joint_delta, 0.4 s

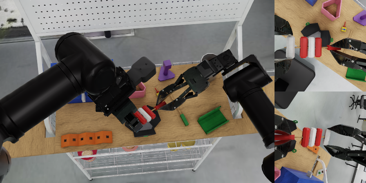R joints -58 -24 54 -46 -28 -22 94, 503 -54 236, -33 82 -47, 87 46 19, 11. L joints -110 24 -102 -82 123 79 9, 444 47 279, 1 -20 -98, -81 -58 11, 49. Camera 146 60 1100, 43 -5 -90, -11 -99 0

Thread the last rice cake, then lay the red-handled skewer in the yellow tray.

R500500500500500500500489 L473472449511493462454492
